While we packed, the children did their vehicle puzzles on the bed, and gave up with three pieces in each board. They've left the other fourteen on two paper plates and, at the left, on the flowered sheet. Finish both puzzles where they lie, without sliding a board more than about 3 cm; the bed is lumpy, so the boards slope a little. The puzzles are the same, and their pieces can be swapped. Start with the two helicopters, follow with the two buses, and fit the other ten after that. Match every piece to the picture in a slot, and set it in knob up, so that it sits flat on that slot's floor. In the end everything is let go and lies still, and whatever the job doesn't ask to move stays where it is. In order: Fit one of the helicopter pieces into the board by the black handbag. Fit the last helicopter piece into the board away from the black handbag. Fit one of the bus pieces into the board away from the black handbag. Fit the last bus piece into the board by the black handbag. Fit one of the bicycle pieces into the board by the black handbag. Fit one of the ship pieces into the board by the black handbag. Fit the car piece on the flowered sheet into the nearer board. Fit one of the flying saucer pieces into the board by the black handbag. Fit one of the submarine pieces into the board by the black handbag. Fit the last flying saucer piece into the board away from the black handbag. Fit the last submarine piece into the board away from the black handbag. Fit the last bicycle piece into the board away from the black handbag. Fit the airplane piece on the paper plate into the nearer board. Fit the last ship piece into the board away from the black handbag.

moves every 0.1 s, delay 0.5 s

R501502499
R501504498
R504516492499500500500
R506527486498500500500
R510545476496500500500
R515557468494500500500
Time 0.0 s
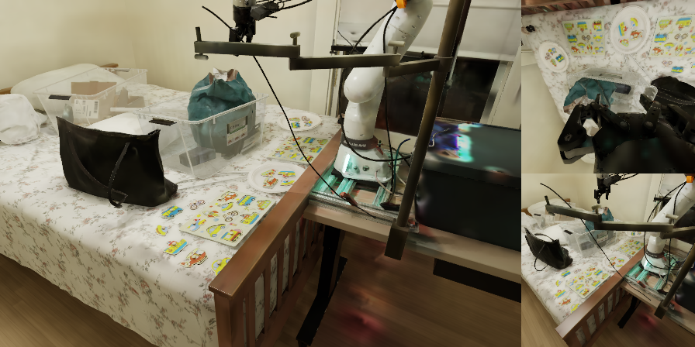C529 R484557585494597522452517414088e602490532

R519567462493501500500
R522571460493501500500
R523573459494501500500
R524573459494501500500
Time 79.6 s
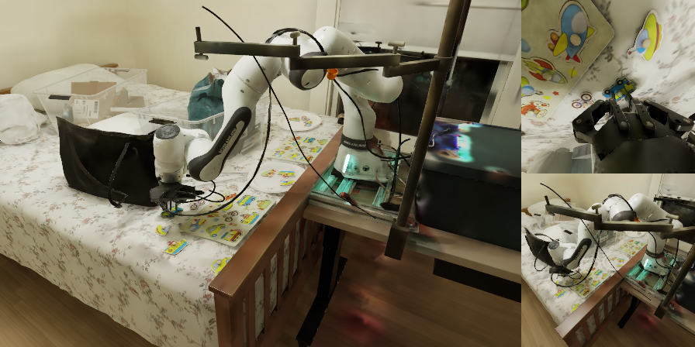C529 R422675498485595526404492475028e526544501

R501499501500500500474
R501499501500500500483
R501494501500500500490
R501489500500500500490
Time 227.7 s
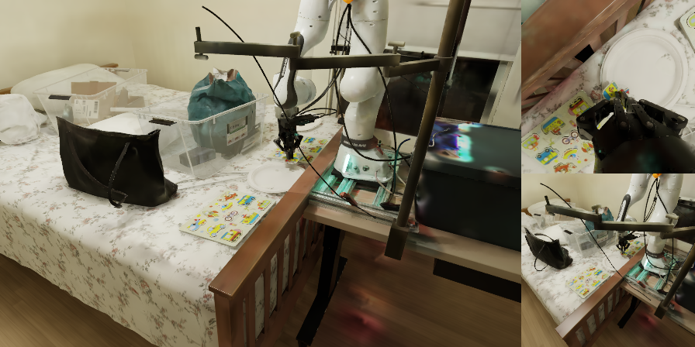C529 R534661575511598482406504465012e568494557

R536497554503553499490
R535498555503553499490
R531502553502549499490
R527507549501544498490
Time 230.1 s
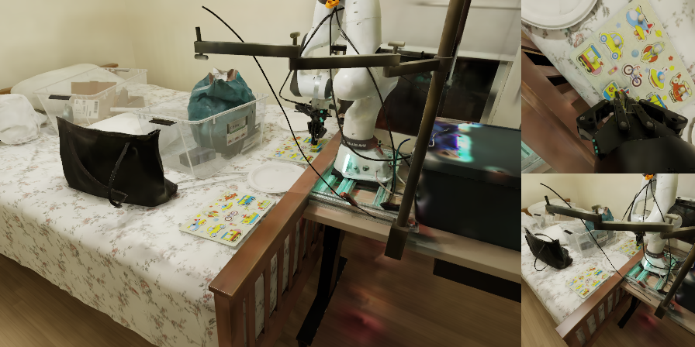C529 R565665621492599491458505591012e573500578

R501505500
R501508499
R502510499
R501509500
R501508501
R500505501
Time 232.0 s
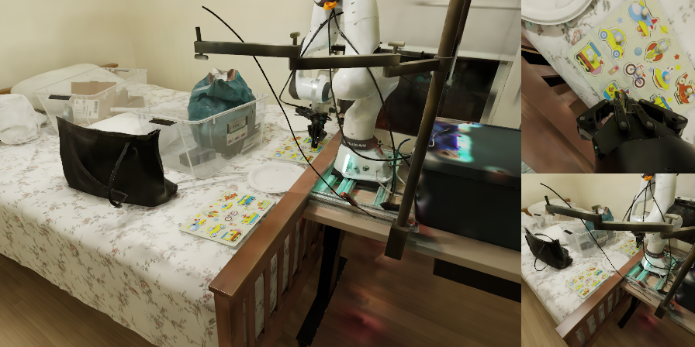C529 R566669620492599491458505591012e572502582

R500502500
hold
hold
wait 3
R500500500500500500517
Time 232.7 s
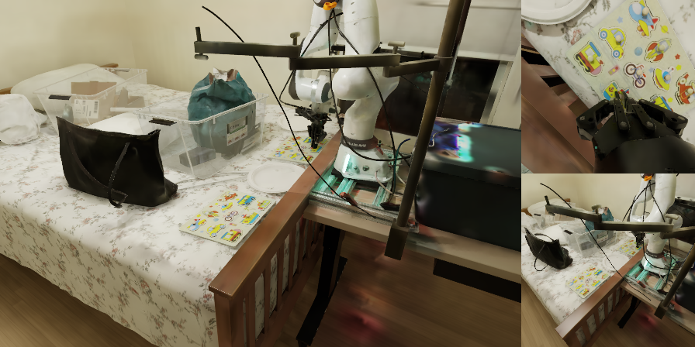C529 R566670620492599491458505591012e571503582

R500499500500500500517
R500485500500500500517
R500471500500500500509
R499453499
R496438493
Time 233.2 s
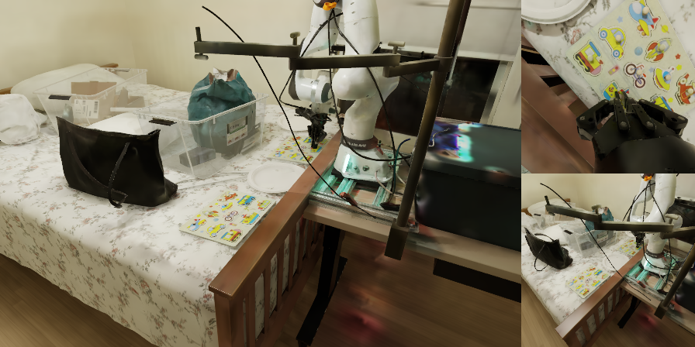C529 R566670621492599491458505591012e571503583

R493447486498501503539
R492461480498501503539
R493477478497501503540
R495489480497501501540
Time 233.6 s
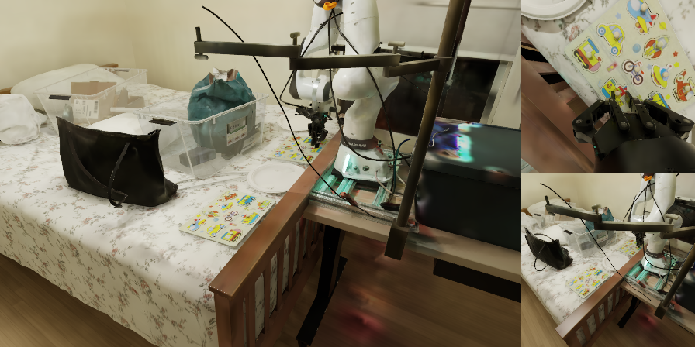C529 R567668623493599492457505590029e573501580

R496495483497501500540
R497496485497500500532
R497496486497500500523
R497496489498500501515
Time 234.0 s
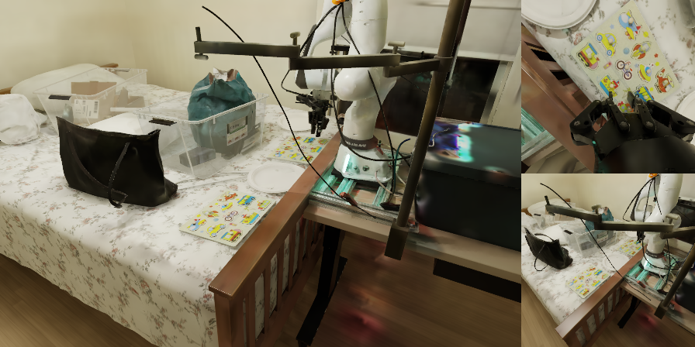C529 R567655625492599493457503590043e579494569

R497495493499501501507
R498496496
R500498498
R500499500
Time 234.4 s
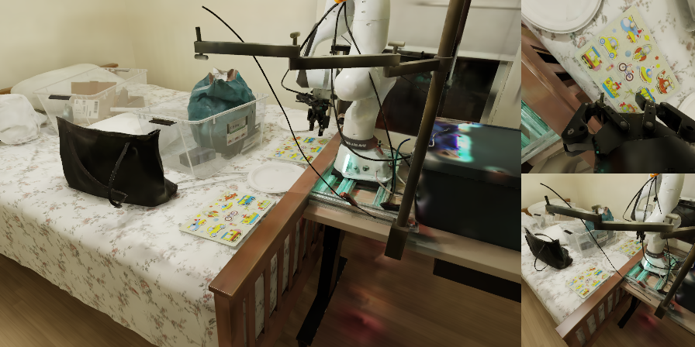C529 R566654623492599492457504590077e581493566

hold
R501501501
R501502501
R501502501
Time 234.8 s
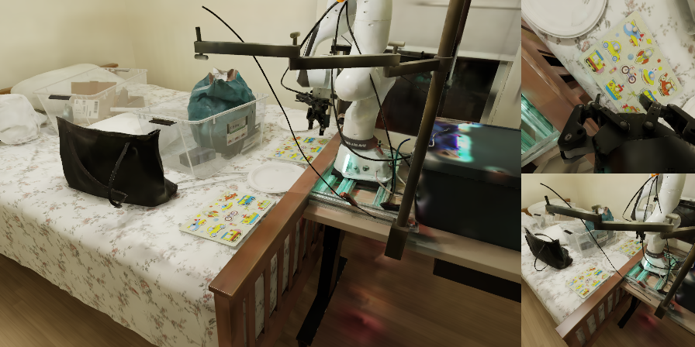C529 R566653620492599491458505591088e582493564

R501502501
R501502501
R501502501
R501502501
R501502501
R501502501
R501502501
R500501502
R500501502
R500500503
R499500503
R499500503
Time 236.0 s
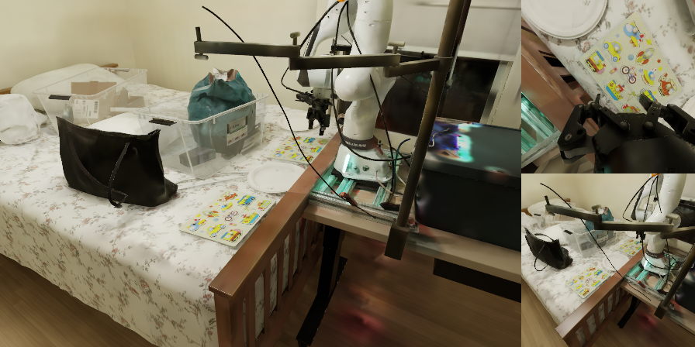C529 R566653620491599491458505591088e583492564

R499500503
hold
hold
hold
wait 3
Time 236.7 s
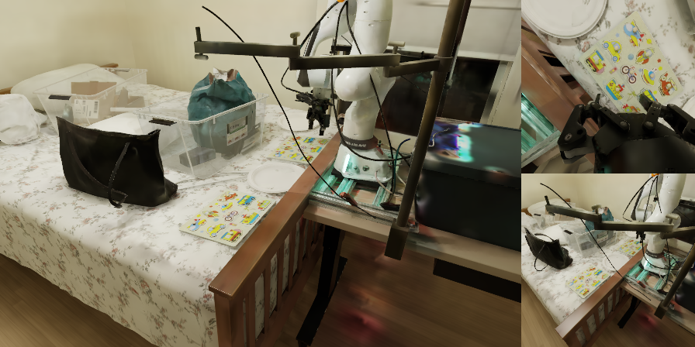C529 R566653620492599491458505591088e583493564

hold
hold
hold
hold
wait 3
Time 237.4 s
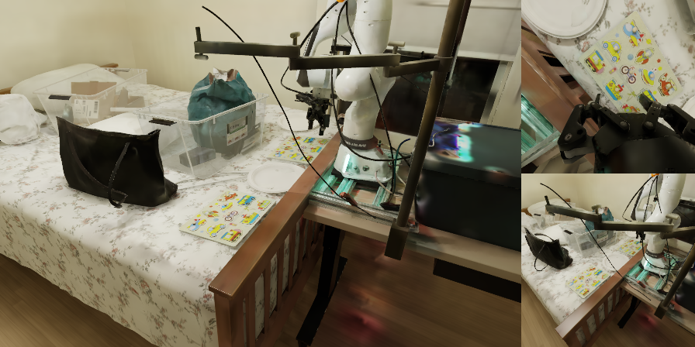C529 R565653621492599490458505591088e582493565

hold
hold
hold
